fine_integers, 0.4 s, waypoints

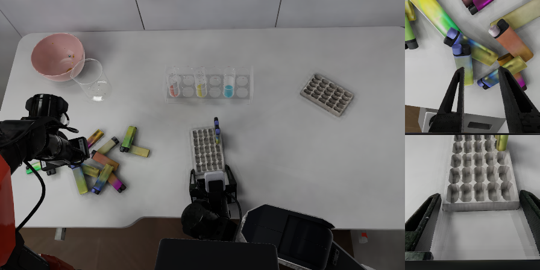R 277 10 15, 92 14 -36, 14 -99 -1, 77. L 280 329 76, 16 -2 -99, 30 -95 7, 31. Camera 8 -15 868, 40 5 -92, 3 -100 -4
27689,959,1456,-25125,-1702,-17230,7746,28042,32937,7612,30526,4705,2424,3079

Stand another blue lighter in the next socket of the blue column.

27689,959,1456,-25125,-1702,-17230,6596,27986,34378,6506,31022,5773,1434,3144
